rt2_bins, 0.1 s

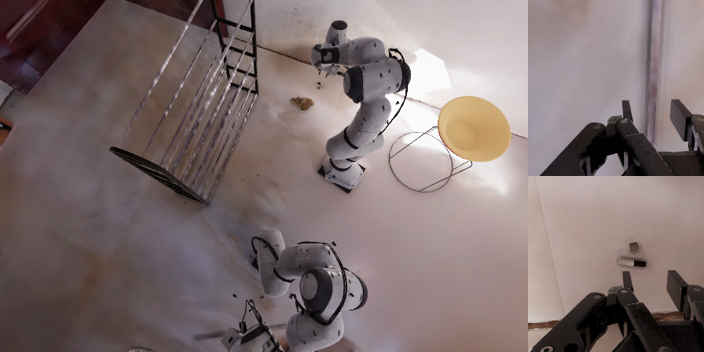R 349 -669 145, 0 0 -100, 98 19 0, 38. L -94 636 102, 2 1 -100, -68 73 -1, 42. Camera 59 282 1468, 15 -20 -97, -80 -59 0

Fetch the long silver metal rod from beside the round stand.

0 128 128 128 128 128 128 143 124 127 125 127 129 128 133
